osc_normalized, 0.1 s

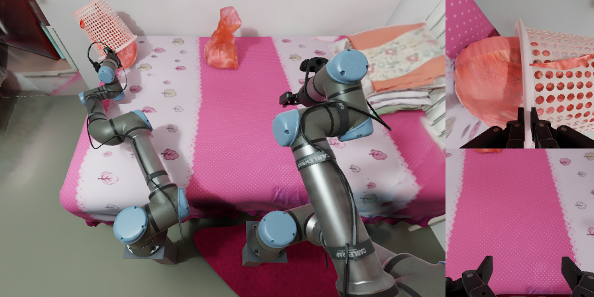R 371 -311 969, 50 1 -87, -2 -100 -2, 88. L 1031 624 707, 95 23 -21, 10 40 91, 10. Camera -195 -45 1527, 56 -1 -83, 2 -100 3

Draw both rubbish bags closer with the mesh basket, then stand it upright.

[0.000, 0.000, 0.000, 0.000, 0.000, 0.000, -1.00, 0.000, -0.001, -0.004, 0.000, 0.000, 0.000, 1.00]
